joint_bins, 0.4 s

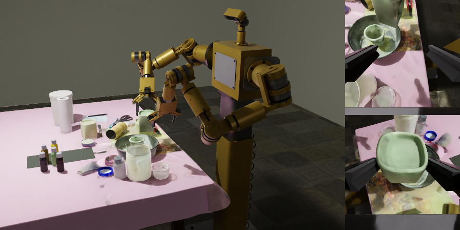R joints -42 52 63 -112 71 87 -5, 439 -94 187, 24 66 -71, 94 -34 -1, 85. L joints 20 78 -54 -86 -78 101 13, 406 88 203, -10 -62 -78, -99 2 11, 91. Camera 927 1681 861, -32 -88 -34, -94 34 0

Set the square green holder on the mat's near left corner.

131 139 114 104 114 132 159 124 103 162 133 212 117 111 224 255
